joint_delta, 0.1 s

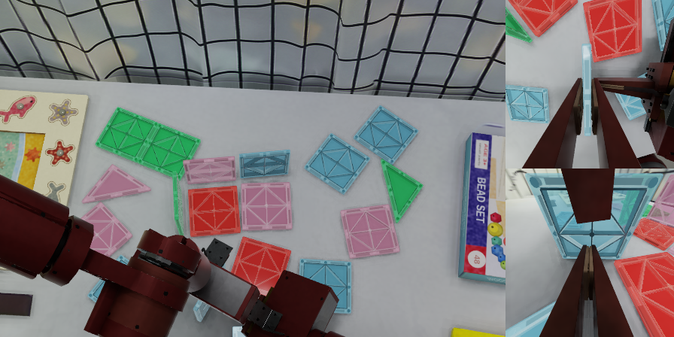R joints 127 -80 -130 -79 70 35 -57, 343 16 23, 39 83 -41, 91 -43 0, 0. L joints -42 110 -154 97 76 54 -84, 354 36 65, 13 -6 -99, -43 -90 0, 6. Camera 149 -34 917, 41 2 -91, 6 -100 0

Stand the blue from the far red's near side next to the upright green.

R490518505476504504501500 L500500500500500501500494
